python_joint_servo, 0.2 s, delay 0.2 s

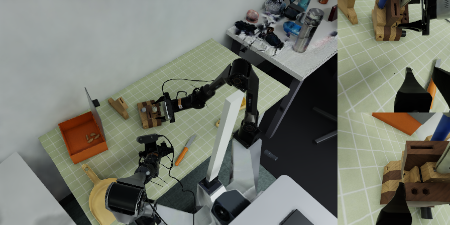R joints 33 103 -38 -13 -31 -35, 346 -36 91, 64 56 -52, 75 -33 57, 64. L joints -56 66 -11 -13 -17 -8, 179 80 115, 53 -62 -57, -60 -75 26, 36. Camera -321 443 1147, 47 -39 -79, -64 -77 0
right.servo_j([0.584, 1.794, -0.655, -0.234, -0.539, -0.607])
right.gripper.move(0.064)
left.servo_j([-0.972, 1.155, -0.187, -0.235, -0.305, -0.142])
left.gripper.move(0.036)

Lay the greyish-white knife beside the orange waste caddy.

right.gripper.move(0.053)
left.servo_j([-0.837, 1.085, -0.321, -0.413, -0.046, -0.241])
left.gripper.move(0.037)
